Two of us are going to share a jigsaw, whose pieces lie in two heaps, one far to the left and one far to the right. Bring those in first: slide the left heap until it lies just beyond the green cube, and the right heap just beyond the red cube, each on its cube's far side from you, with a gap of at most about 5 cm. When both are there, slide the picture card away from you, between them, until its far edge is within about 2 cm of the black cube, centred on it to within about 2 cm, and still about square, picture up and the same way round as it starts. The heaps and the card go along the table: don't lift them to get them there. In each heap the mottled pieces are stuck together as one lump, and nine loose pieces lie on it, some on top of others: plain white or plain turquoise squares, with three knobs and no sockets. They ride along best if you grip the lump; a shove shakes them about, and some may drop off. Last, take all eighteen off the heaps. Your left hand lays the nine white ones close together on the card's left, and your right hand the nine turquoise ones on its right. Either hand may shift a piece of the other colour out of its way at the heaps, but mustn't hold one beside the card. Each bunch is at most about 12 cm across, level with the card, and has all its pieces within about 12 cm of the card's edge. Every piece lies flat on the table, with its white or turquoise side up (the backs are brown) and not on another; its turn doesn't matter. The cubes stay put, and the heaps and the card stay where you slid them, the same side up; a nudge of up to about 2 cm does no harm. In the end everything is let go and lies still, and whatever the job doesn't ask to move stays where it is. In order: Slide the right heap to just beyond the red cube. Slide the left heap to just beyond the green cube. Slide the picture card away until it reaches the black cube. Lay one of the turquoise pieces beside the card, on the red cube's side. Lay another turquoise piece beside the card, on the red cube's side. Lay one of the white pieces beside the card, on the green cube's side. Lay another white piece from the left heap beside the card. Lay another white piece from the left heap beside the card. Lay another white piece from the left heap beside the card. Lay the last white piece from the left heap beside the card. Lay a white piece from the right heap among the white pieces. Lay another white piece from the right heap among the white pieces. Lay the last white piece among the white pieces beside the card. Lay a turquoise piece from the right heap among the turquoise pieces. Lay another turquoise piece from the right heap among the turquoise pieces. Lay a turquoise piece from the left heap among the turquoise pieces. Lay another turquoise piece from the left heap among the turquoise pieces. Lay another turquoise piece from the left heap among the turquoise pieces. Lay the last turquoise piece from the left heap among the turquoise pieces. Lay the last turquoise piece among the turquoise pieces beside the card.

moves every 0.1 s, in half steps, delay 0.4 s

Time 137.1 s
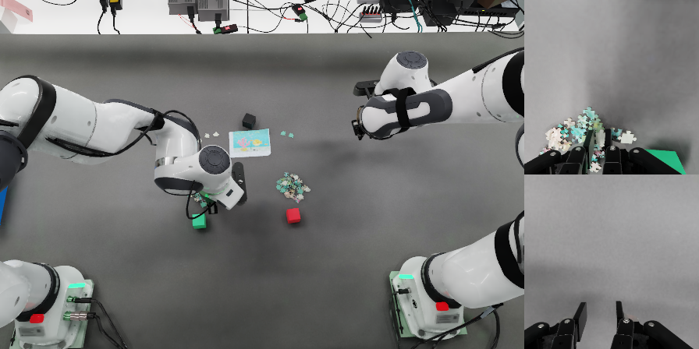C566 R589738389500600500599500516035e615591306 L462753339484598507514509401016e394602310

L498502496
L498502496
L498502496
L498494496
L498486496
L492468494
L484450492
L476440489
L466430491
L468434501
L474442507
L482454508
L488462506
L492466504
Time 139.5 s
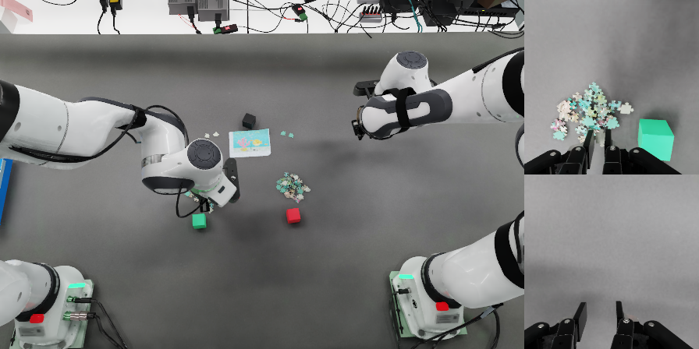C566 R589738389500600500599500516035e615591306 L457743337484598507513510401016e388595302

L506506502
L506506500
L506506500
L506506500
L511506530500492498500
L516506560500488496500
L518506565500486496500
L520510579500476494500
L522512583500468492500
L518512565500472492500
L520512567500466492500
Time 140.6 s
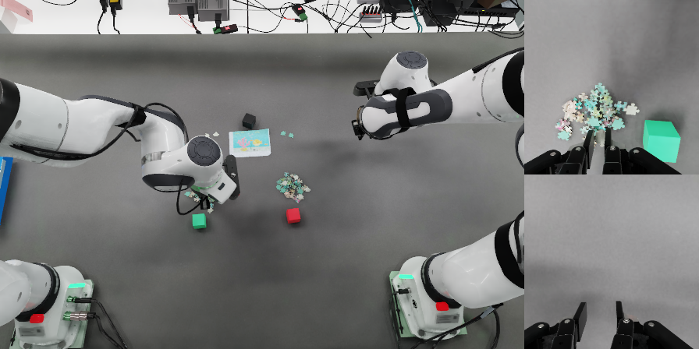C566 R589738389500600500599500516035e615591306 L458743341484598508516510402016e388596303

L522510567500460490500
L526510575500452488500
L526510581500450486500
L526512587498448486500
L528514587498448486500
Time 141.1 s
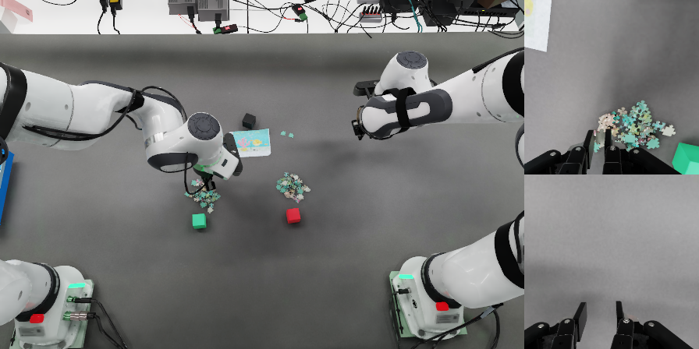C566 R589738389500600500599500516035e615591306 L459744354488599505532509406016e388599309

L530514593498448486500
L531516597498450486500
L528514573498464490500
L528516575500472492500
L528516579500476494500
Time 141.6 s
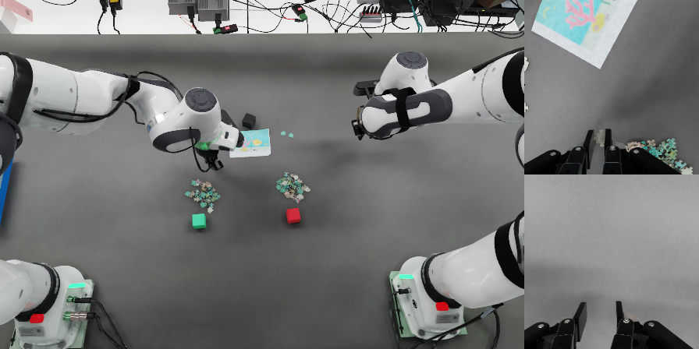C566 R589738389500600500599500516035e615591306 L462744368494600502559505419016e389604315

L528516587498478496500
L526522591498484498500
L526530593498488500500
L522534567498492500500
L517536540
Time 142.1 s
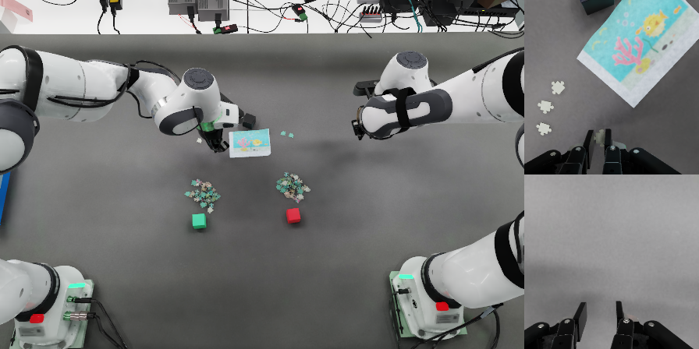C566 R589738389500600500599500516035e615591306 L465746384500600501574500433016e390611323

L514532518
L508522508
L506514508
L506508508
L506506508
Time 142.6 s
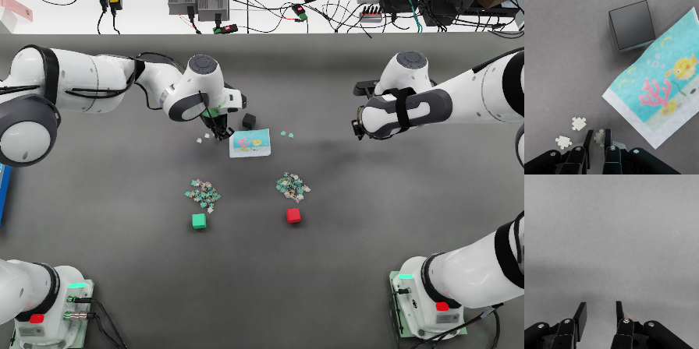C566 R589738389500600500599500516035e615591306 L467750395501600499578499437016e391619328

L506506508
L506508508
L504508510
L504508510
L504508510
L506506510504502502509
L506504510504502502509
L506504508504502502508
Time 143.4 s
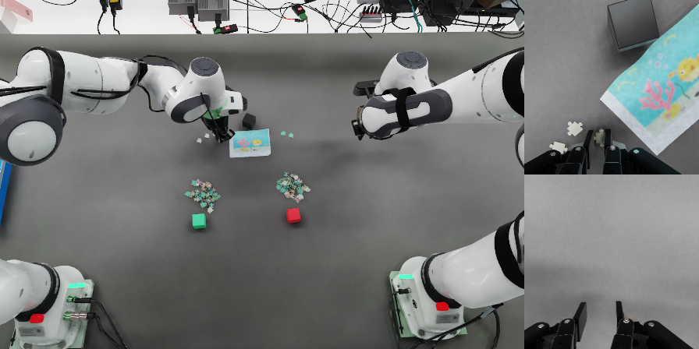C566 R589738389500600500599500516035e615591306 L468753395501600498578498437016e392621330

L504504506
L500502506
L498502504
L496500504
hold
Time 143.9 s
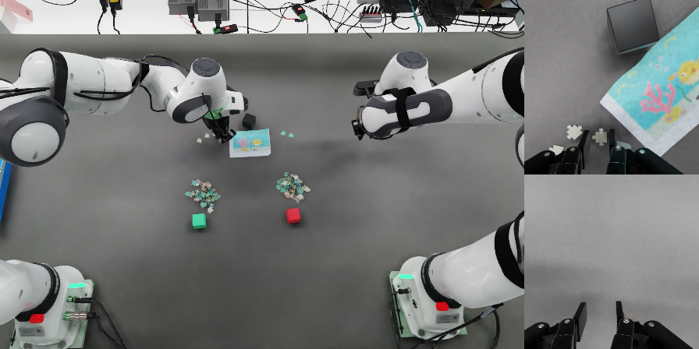C566 R589738389500600500599500516035e615591306 L468753395501600499578499437025e393621330

hold
hold
L499480474
L495462452498494500500
L492456422496486500500
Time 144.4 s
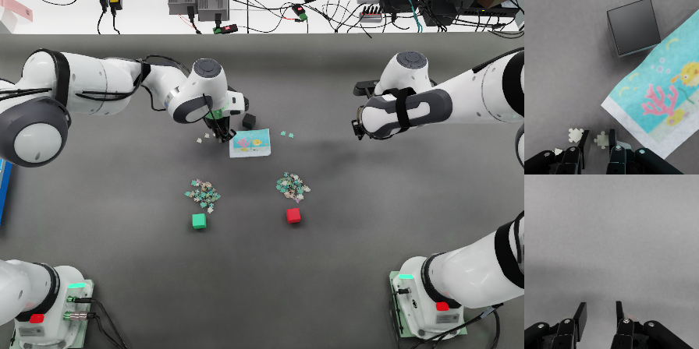C566 R589738389500600500599500516035e615591306 L468754396500600500577500436025e393621329

L485452398494478500500
L475452385494472498500
L471458377492466498500
L469464375490462498500
L469470393492466498500
L471474395490464498500
L473476393490460498500
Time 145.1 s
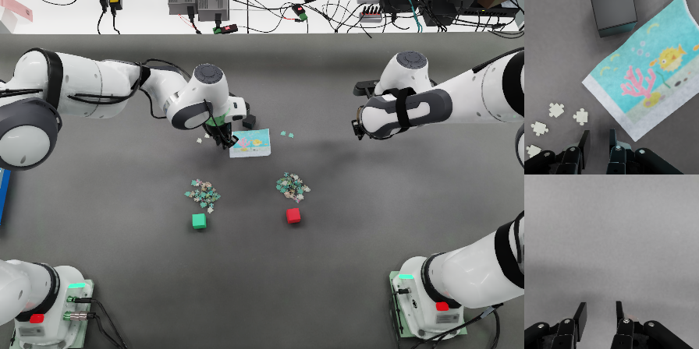C566 R589738389500600500599500516035e615591306 L470750386500600498583499444025e393616326

L476478411492466498500
L477480405492464498500
L477480399492460498500
L476480413494466498500
L474482407492466500500
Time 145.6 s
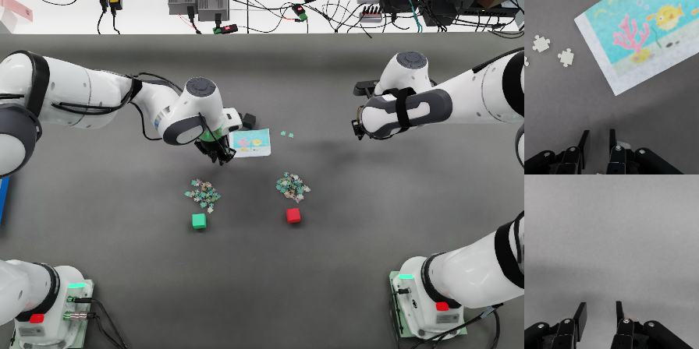C566 R589738389500600500599500516035e615591306 L467748368502600491594495465025e391608319

L473482401492464500500
L474484407492466500500
L473486405494468502500
L472488411496472502500
L474488417498476502500
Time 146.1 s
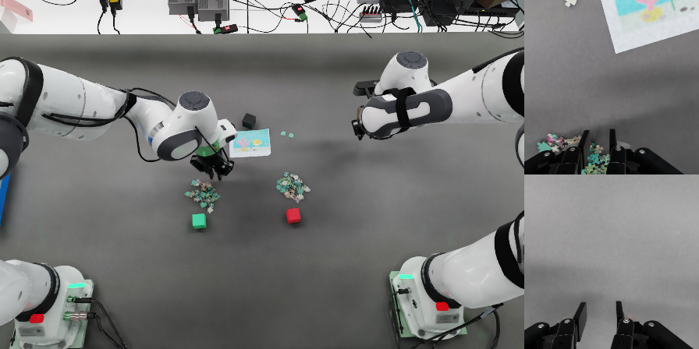C566 R589738389500600500599500516035e615591306 L467748355504599487598493483025e390604315

L476488427498480500500
L476488439498482500500
L475490451500486500500
L477490461502490500500
L479492465502492500500
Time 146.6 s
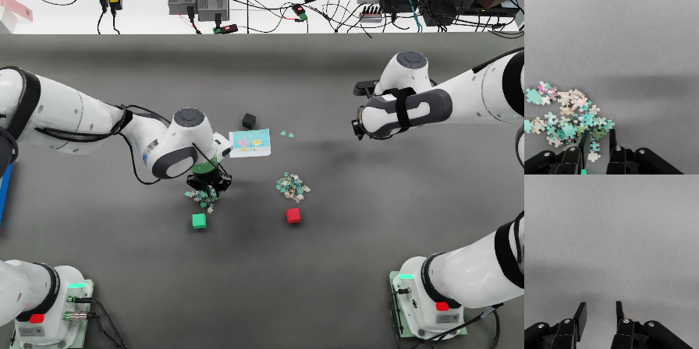C566 R589738389500600500599500516035e615591306 L466750339506598482600494500025e390601310

L481492465502494500500
L483490468502494500500
L483492468502494498500
L483490472502494498500
L481488475502494498500
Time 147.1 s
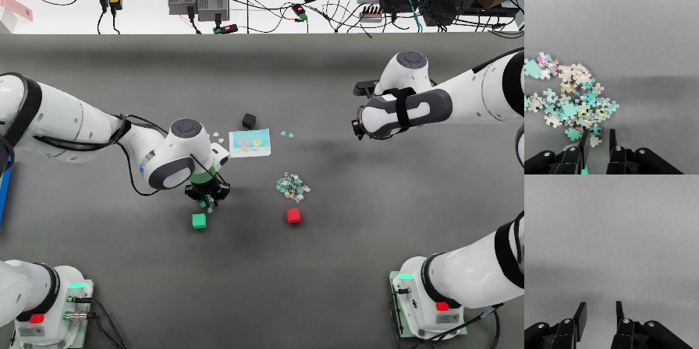C566 R589738389500600500599500516035e615591306 L465751334506598482600495503025e390600308

L480486481502494500500
L482484486502494500500
L484484486502494500500
L484484488502494500500
L484484488
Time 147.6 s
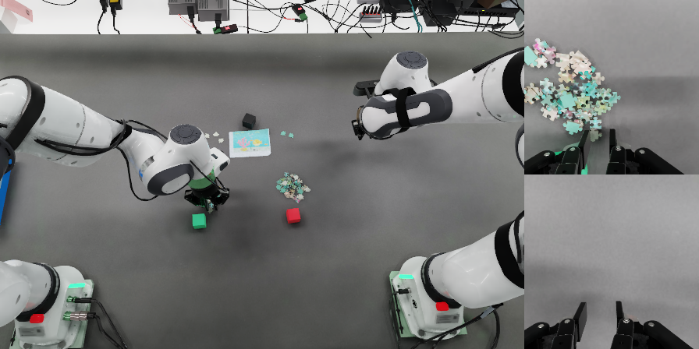C566 R589738389500600500599500516035e615591306 L464752331506598482600494503025e391600308

L486486492
L492490496
L498496498
hold
L504504500
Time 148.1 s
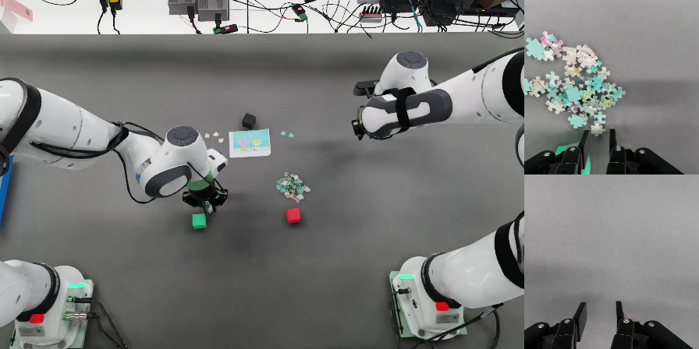C566 R589738389500600500599500516035e615591306 L463751330507598482600494505025e390598306

L504506502
L504506502
L504506502
L504506502
L504506502
L504506502
L504506502
L504506502e504506506
L506506502e506504504
L506506502e506504504
L506504502e504504502
L504502502
hold
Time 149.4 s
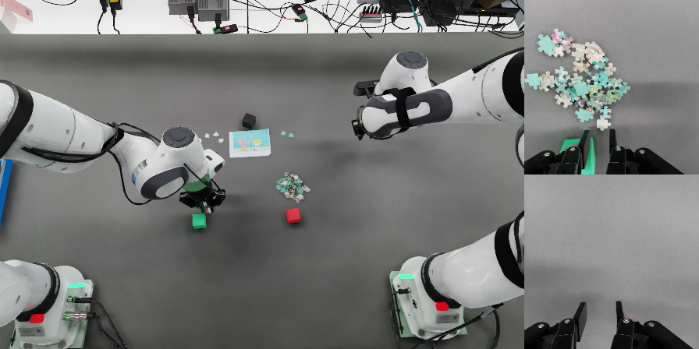C566 R589738389500600500599500516035e615591306 L462750329507598483600494506025e389597304

hold
hold
hold
hold
L498506500
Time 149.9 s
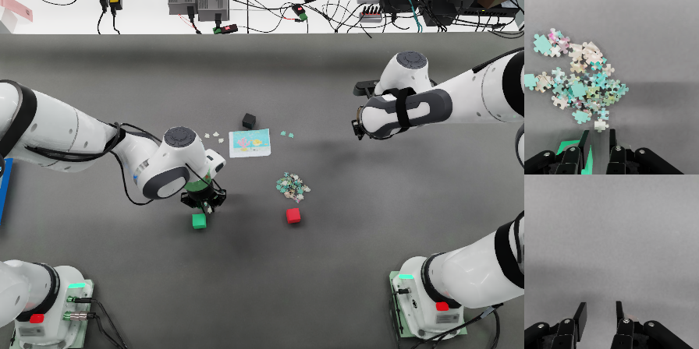C566 R589738389500600500599500516035e615591306 L463750329507598483600494506025e390597305

L498512498
L500514498
L500516498
L500516498
L500514500
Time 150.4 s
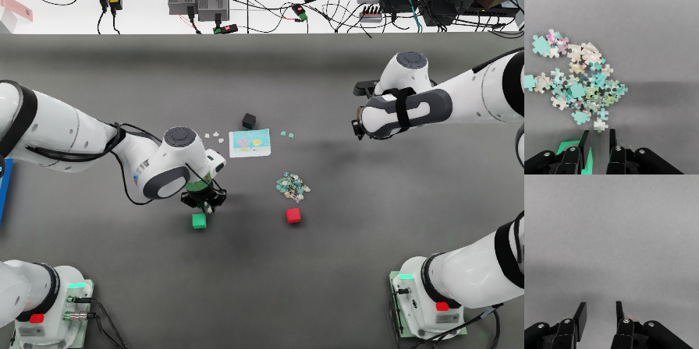C566 R589738389500600500599500516035e615591306 L462751329507598483600494506025e390597305

L502512502
L502510502
L502510502
L502508502
L500508502
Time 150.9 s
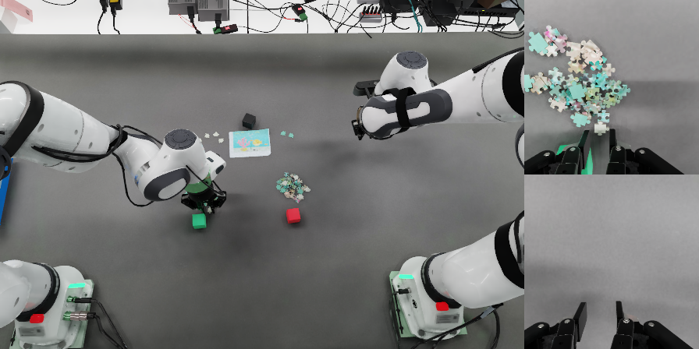C566 R589738389500600500599500516035e615591306 L462753329507598482600494506025e391598306

L500506504
L500504504
L500504504
L500504502
hold
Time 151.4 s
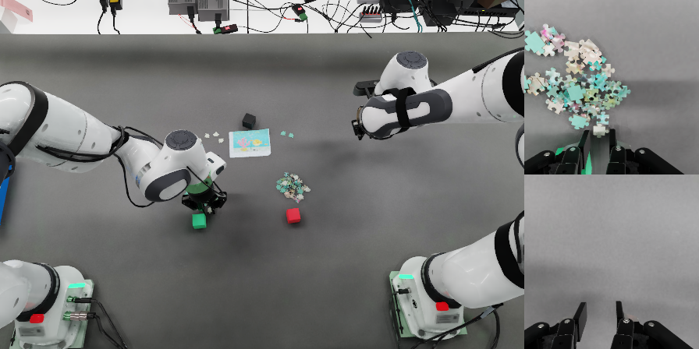C566 R589738389500600500599500516035e615591306 L463754329507598482600494506025e392599307

hold
hold
hold
hold
hold
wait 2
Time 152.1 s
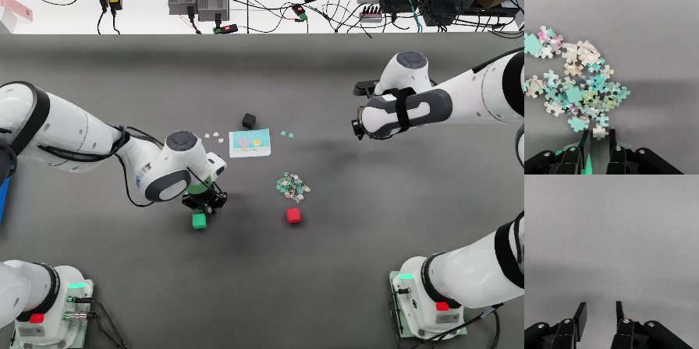C566 R589738389500600500599500516035e615591306 L463754329507598482600494505025e392599307

hold
hold
hold
L500500500500500500488
L500500500500500500488
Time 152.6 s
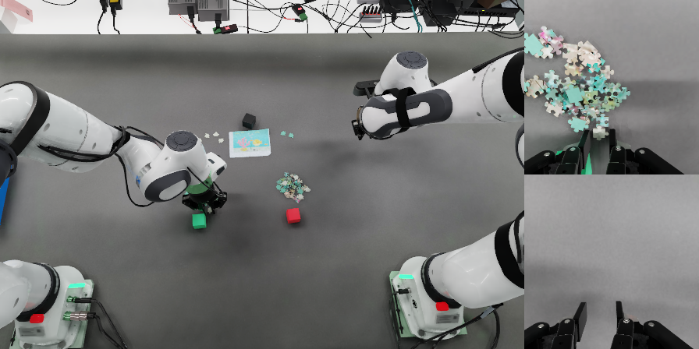C566 R589738389500600500599500516035e615591306 L463754329507598483600494505025e392599307

L500500500500500500489
L498494500
L498494500
L498494500
L498494500
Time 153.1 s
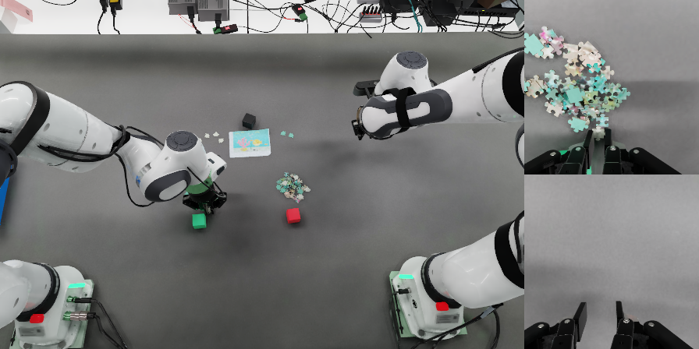C566 R589738389500600500599500516035e615591306 L463754329507598483600494506016e392599307

L498494500
L498494500
L498494500
L498488500
L498484500
L498484500
L496484498
L496484496
L496484494
L496486494
L494486496
L494486496
L492488496
L492490496
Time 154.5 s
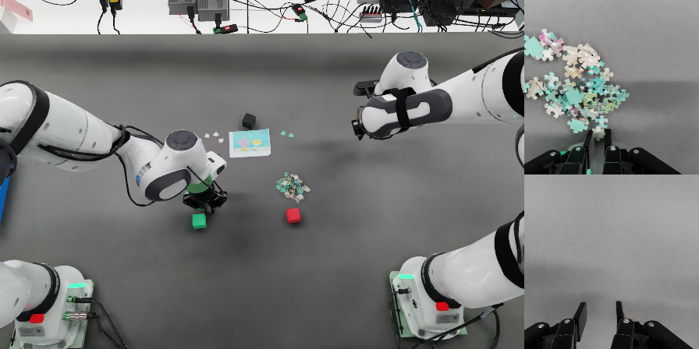C566 R589738389500600500599500516035e615591306 L463754330507598483600494506016e392599307

L492496494
L494500494
L496502494
L498502498
hold
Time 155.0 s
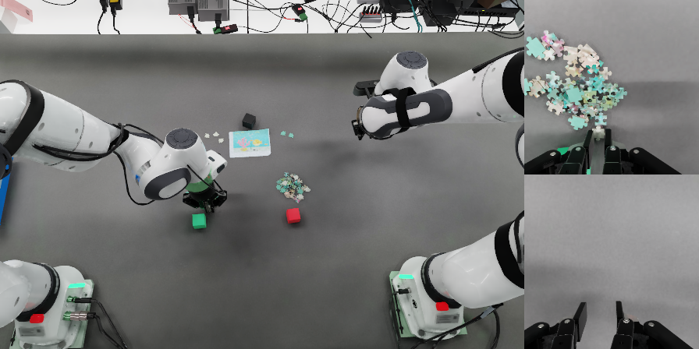C566 R589738389500600500599500516035e615591306 L463752330507598483600494505016e391599306

hold
hold
L502486502
L502472502
L500454502
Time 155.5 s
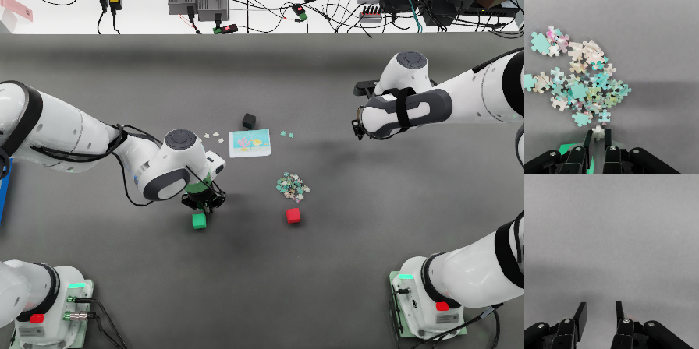C566 R589738389500600500599500516035e615591306 L462752329506598483600495506016e390598305

L496442500
L494444484
L493450468
L493468470
L493482480
L492494494
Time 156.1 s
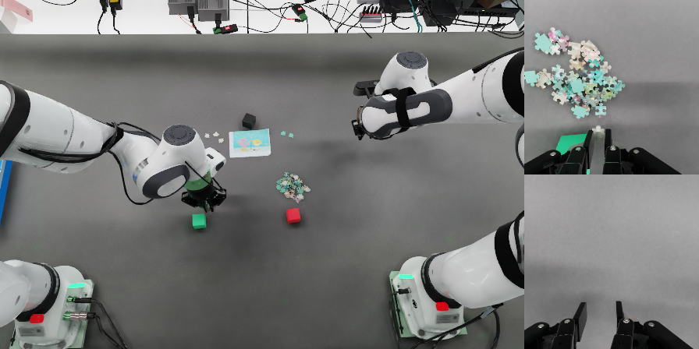C566 R589738389500600500599500516035e615591306 L463747329507598482600494507016e389596302

L496500500
hold
hold
hold
L499502532
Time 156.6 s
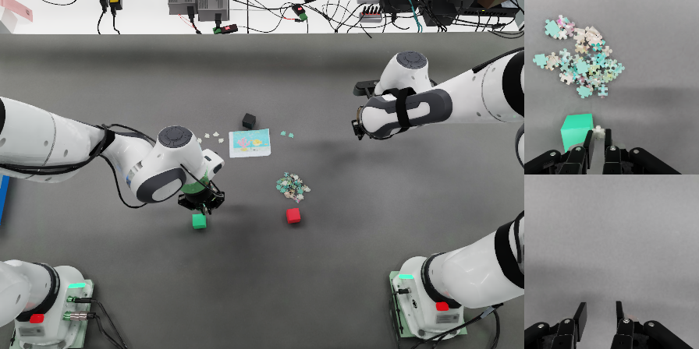C566 R589738389500600500599500516035e615591306 L462741325507598483600494506016e386592296

L500502562
L500504562
L504506578
L508514586498504502490
L512520590498506504490
L513526598496506506490
